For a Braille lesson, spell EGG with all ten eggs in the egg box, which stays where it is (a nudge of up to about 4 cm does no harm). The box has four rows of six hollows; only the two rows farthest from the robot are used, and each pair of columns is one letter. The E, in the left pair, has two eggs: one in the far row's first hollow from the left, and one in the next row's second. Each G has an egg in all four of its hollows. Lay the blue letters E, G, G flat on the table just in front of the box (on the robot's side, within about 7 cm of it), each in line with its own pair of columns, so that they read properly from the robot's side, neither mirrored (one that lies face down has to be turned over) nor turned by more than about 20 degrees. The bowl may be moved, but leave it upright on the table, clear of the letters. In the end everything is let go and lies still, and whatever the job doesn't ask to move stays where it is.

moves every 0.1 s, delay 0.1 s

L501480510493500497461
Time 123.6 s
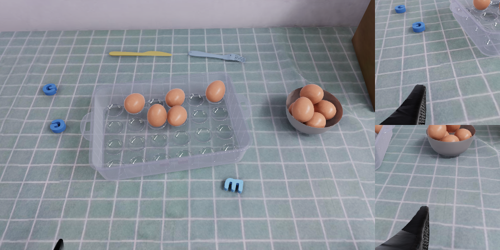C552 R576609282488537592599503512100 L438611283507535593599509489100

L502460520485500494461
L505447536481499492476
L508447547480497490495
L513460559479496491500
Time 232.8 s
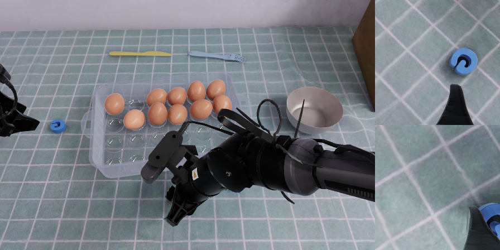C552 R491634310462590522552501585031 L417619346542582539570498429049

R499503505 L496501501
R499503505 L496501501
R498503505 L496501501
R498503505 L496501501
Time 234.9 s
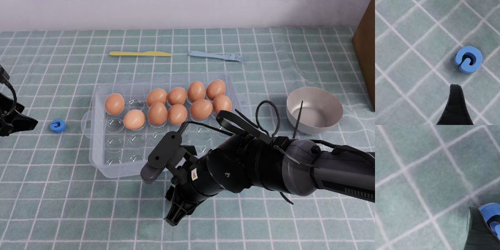C552 R490634311461589523552501586031 L416619347541582539570499429049

R501503501
R501502501
R501502501500500500516
R501502501500500500516
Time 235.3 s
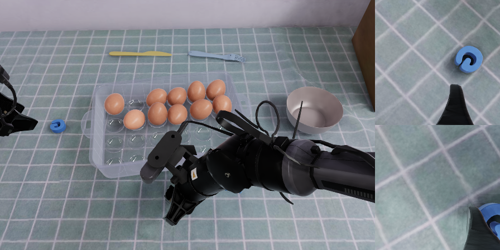C552 R490634311461589523552501586037 L416619347541582539570499429049

R501502501501500500509
R501502501
R501502501
R502503500
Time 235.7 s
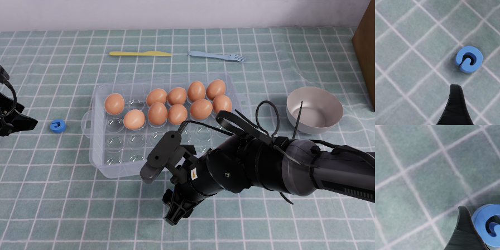C552 R490634311460589523551500586046 L416619347541582539570499429049

R502503500
R502503500
R505488498
R509473496
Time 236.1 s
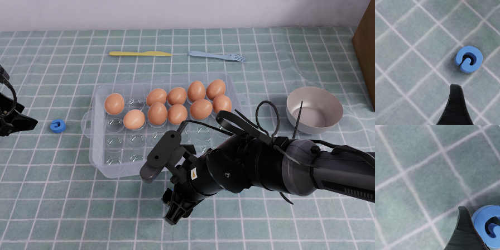C552 R490634311460589524551500586046 L416619347541582539570499429049

R521464496493512498500
R531462497488524497500
R539472501484539495500
R544481506483549493500
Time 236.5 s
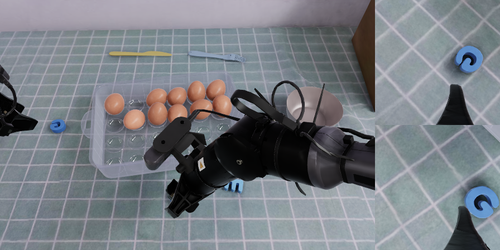C552 R496623309467592521568508573046 L416619347541582539570499429049

R546487507485555493500
R547488507488558492500
R548488507493560492500
R548487508496561492500
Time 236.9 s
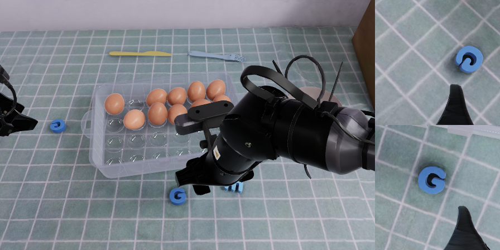C552 R508620310487597521596508525046 L416619347541582539570499429049

R535490507499542494500
R520492505501522497500
R510495504502508498500
R506496503501503499500
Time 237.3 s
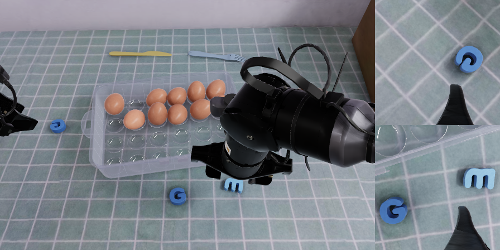C552 R517617311502598522598502482046 L416619347541582539570499429049

R505496503
R505496503
R505496503
R505496503
R505496503
R505497503
R505497502
R505497502
R505497502
R505497502
R505497502
R505497502
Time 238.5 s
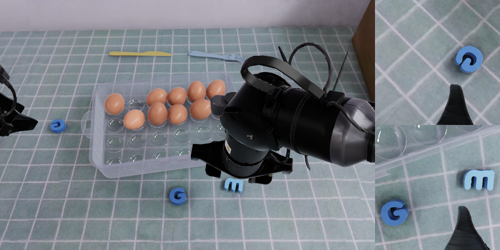C552 R517617311502598522598502482046 L416619347541582539570499429049

R504498502
R503499502
R502500501
R502500501
hold
R502500501
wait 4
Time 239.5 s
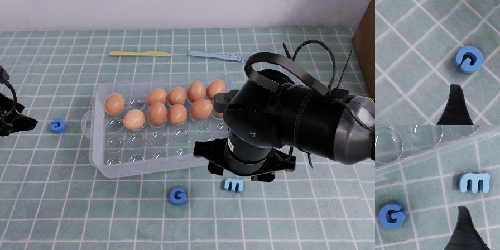C552 R518616312503597523598502481046 L416619347541582539570499429049

hold
R501515503500500500507
R502529507500500500507
R502536508
R500538509
R499533507
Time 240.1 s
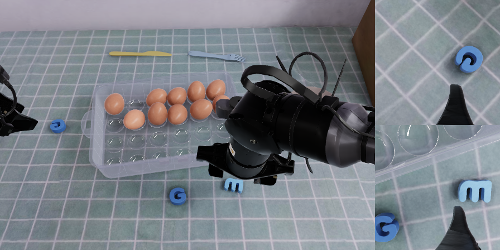C552 R519624314503597522598501480052 L416619347541582539570499429049

R498529506
R498525505
R499522504
R499520503
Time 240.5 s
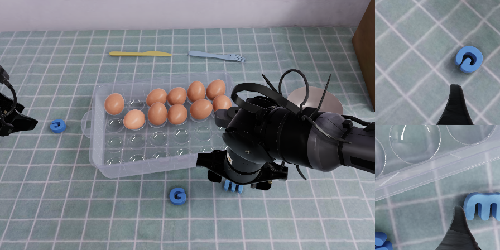C552 R519630316503597523598502480052 L416619347541582539570499429049

R499519503
R499515501
R499511500
R500508499
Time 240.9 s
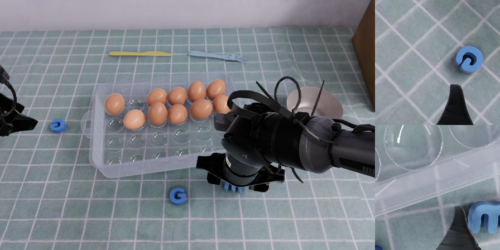C552 R519634317503597523598502480052 L416619347541582539570499429049

R500507499
R500507499
R499507499
R499507499
R500506499
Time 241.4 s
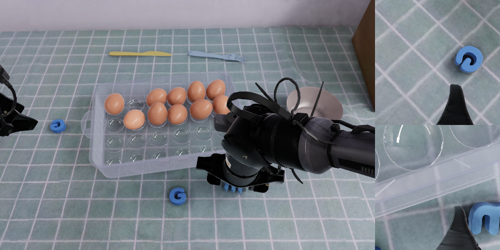C552 R519635317503597523598502480052 L416619347541582539570499429049

R500505499
R500504499
R500504499
R500505499
R500505499
R500504500
R500504500
R500504499
R499504499
R499504499
R499504499
R499504499
R499504499
R499503499
R499502499
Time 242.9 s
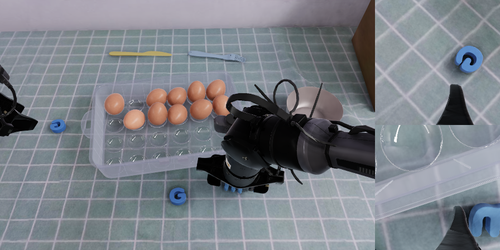C552 R519635317503597522598502480053 L416619347541582539570499429049

hold
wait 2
R500501499500500500495
R500500500500500500495
R500500500500500500490
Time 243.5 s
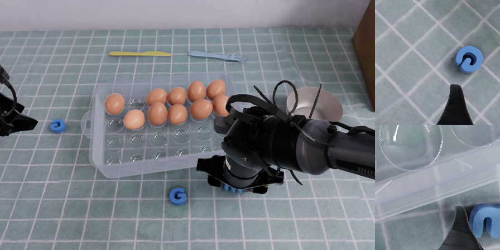C552 R519636317503597522598501480050 L416619347541582539570499429049

R500500500500500500490
R500500500500500500490
R500500500500500500490
R500500500500500500490
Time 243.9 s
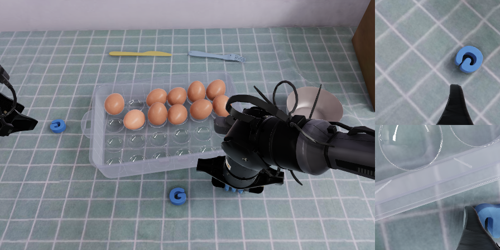C552 R519636317503597522598502480035 L416619347541582539570499429049

R500500500500500500490
R500500500500500500495
R500500500500500500495
R500485498500500500495
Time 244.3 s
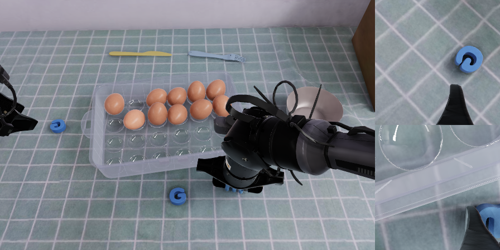C552 R519636317503597522598502480034 L416619347541582539570499429049

R500470496500500500505
R493455494500493499500
R485444492500485499500
R465455489500468498500
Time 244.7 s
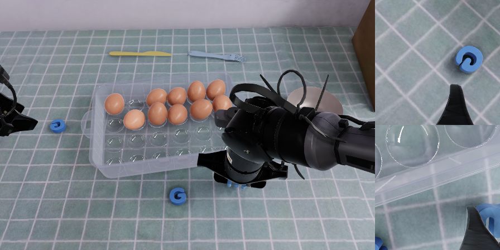C552 R518626316503597523599500486034 L416619347541582539570499429049

R451469486499455497500
R445483485499447496500
R445492485499444496500
R447497485501444496500
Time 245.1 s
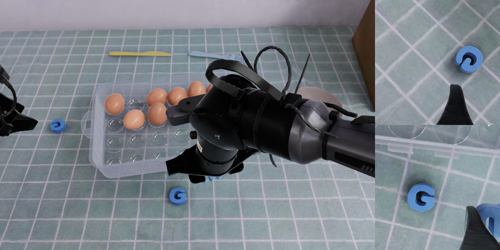C552 R501619313495597522592496539034 L416619347541582539570499429049

R446497486502443496500
R444497485503443497500
R444497485504443498500
R446502484505443499500
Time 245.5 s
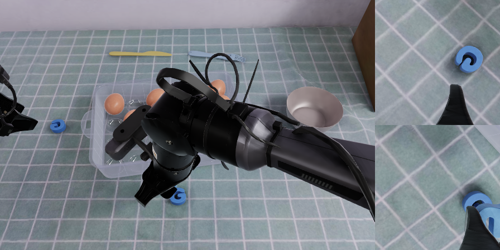C552 R484621310486597518549491587034 L416619347541582539570499429049

R447506484506443500500
R460518488504460500500
R473527492502477501500
R484526496500492501500
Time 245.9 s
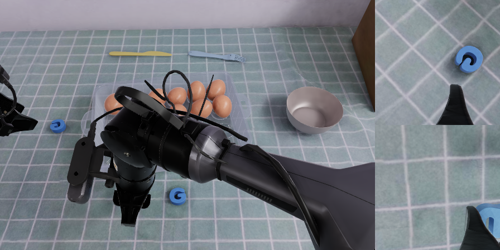C552 R471626307480597513504488599034 L416619347541582539570499429049

R488519500500497503500
R491513499499499503500
R492509499
R494505498
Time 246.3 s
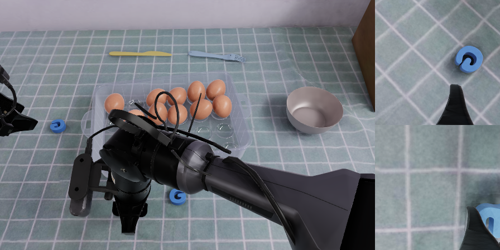C552 R469634307480597512500487599034 L416619347541582539570499429049

R495501498
R496498498
R496498498
R496498498
R496498498
R496498498
R496498498
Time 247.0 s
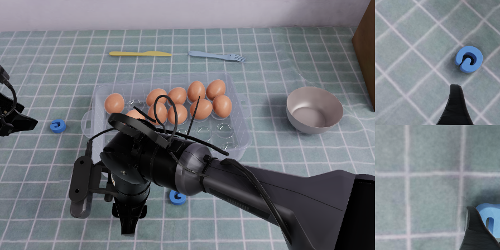C552 R469636307479597512499488599034 L416619347541582539570499429049

R497498499
R497498499
R498498499
R498498500
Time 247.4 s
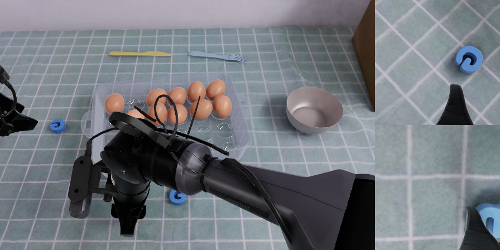C552 R468636307478597511500489599034 L416619347541582539570499429049

R498498500
R499498500501500500516 L507514508500498500500
R498498500501500500516 L514528515500496500500
R498498500500500500509 L518535518500497500500
R499497500 L521536517
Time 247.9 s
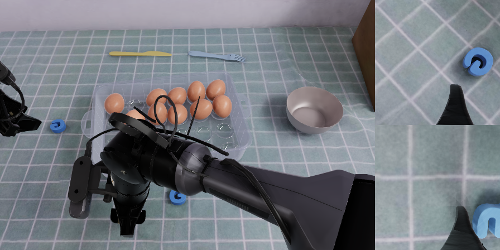C552 R468636306479597511500489599049 L418626350538583541572501431049

R501481499 L518528514
R503465498 L515523512
R510454498494510503500 L513518509
R515448499488520506500 L513516508
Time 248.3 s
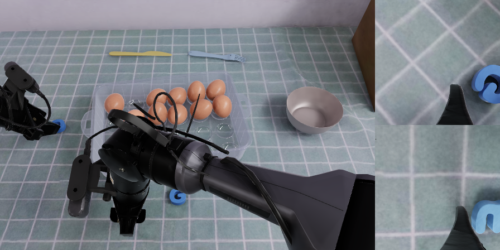C552 R469633306479597510500490599049 L421633354538583541573500432049

R520455501479534509500 L511510505
R525464505473544510500 L508505502
R529470506469549510500 L506502500
R531474504467550509500 L506501500
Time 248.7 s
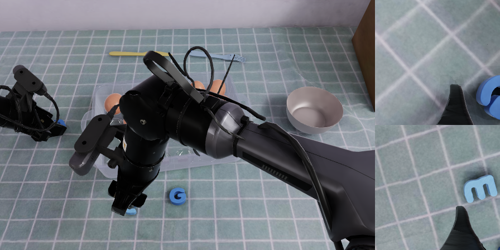C552 R475619307469595497543517589049 L422636355538583541573500432049

R529477502466550508500 L506501500
R526477501465549508500 L506501500
R524477501464549507500 L506501500
R524476501463548507500 L506501500
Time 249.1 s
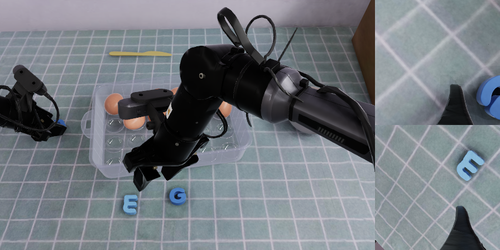C552 R483612308455588484579547539049 L422636355538583541573500432049

R524475502462547506500 L506501500
R524475502462546506500 L506501500
R524474502460545507500 L505502500
R524474501459544507500 L504502499
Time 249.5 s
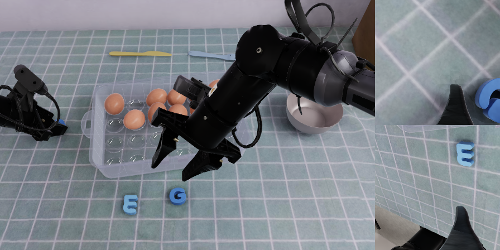C552 R491606309439576479579555471049 L423636355538583541573500432049

R523475501458543507500 L502501499
R522475502458542507500
R522474502457542509500
R524473503457541510500
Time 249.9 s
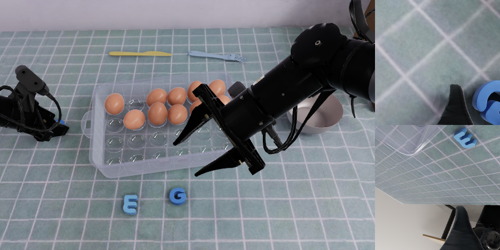C552 R499599310423562482545532417049 L424636355539583541573500432049

R524472504457540512500
R524471504456539513500
R523472504456537515500
R522472503455536517500
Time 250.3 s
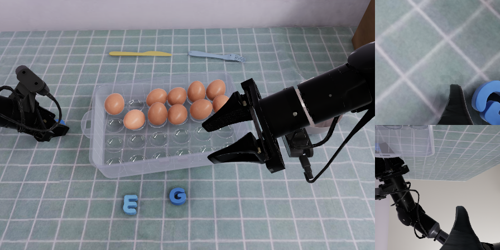C552 R506591311411545496499490401049 L424637355539583541573500432049

R515480502470523513500
R507487500484511508500
R503492499495503503500
R501495497
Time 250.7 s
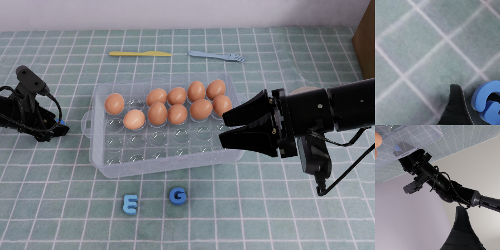C552 R510587313407536505481465408049 L424637355539583541573499432049

R501495497
R502496497
R502496497
R501496497
R501495497 L500500500500499500495
R501496497 L500500500500499500495
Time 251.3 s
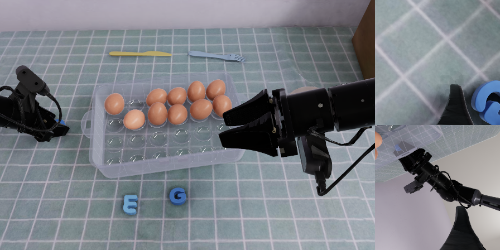C552 R510587313407536505481465408049 L424637355539583541573499432048

R501496497 L499500500500499500490
R501495497 L499499501500500500490
R501496497 L499499501500500500490
R501496497 L499499501500500500490
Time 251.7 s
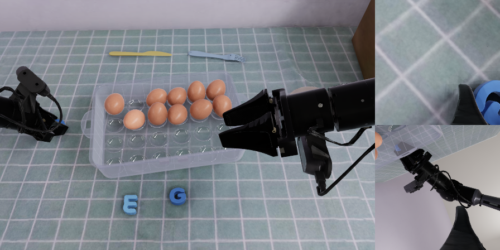C552 R510587313407536505481464408049 L424637355539583541573499432036

R501495497 L499499501501500500490
R501496497 L499499501501500500490
R501495497 L499499501500499500495
R501495497 L499499500500500500495
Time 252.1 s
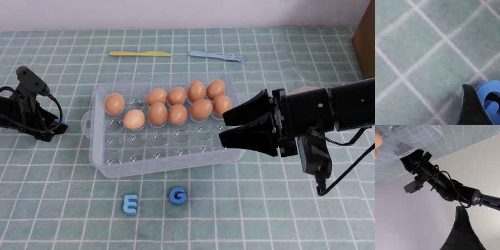C552 R510587313407536505481464408049 L424637355539583541573499432032

R501496497 L496484497500500500495
R501496497 L492468493500500500505
R501495497 L503452489499497495500
R501495497 L514442486498494491500
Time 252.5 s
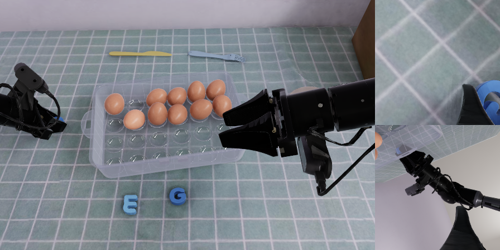C552 R510587313407536505481464409049 L425632354540582541573498432032

R501496497 L537447484494489481500
R501496497 L558456483491486474500
R501496497 L573464479486485468500
R501496497 L578468475483484465500
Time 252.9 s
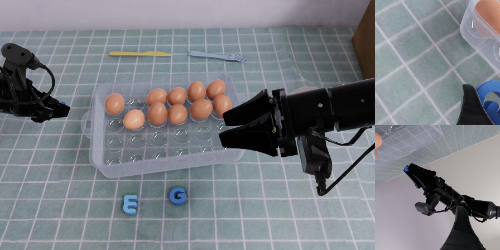C552 R510587313407536505481464409049 L440615349553574541579475444032

R501496497 L576468471480483464500
R501496497 L574466469479483463500
R501497497 L571465465475483462500
R501498497 L569465462472483461500
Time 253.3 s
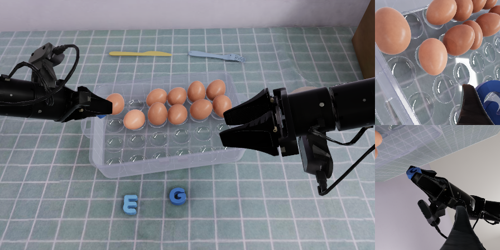C552 R510587313407535506481464409049 L465606339572559537569433472032

R500499497 L565466457468484461500
R500499498 L562467454466485461500
R500499498 L555472453464486462500
R500499498 L548477453462486463500
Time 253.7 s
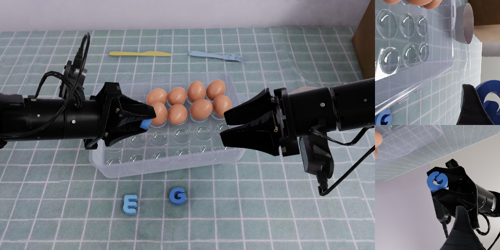C552 R510587313407535506481464409049 L486596323587538533536408514032

R500498498 L529485470474490476500
R500498498 L512491487487495488500
R500499498 L502494498497498496500
R500499498 L500496500
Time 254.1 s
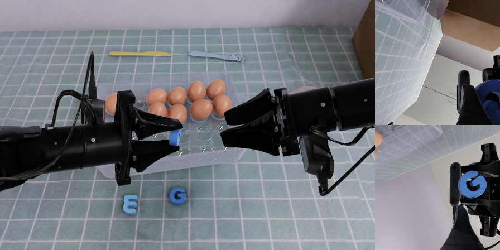C552 R510587312407535506481464409049 L493593316590528533515408537032

R500499498 L500497499
R500499498 L500497499
R500499498 L499498499
R499499498 L500498499
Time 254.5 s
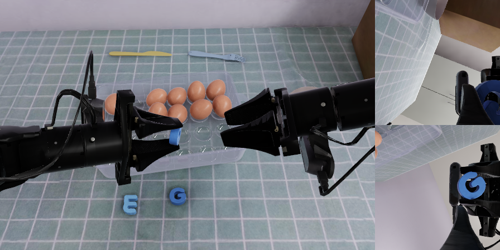C552 R510586312406535506481464409049 L493593316590528533515408537032

L500498499
L499498499
L499498499
L500498499
L500498499
L499498499
L499498499
L500498499
L500498499
L499498499
L499498499
L500498499
L500498499
L500498499
L500498499
L499498499
L500498499
R490504502500500501510 L500498499
R479509504500500501510 L500498499
R474511505500501500505 L500498499
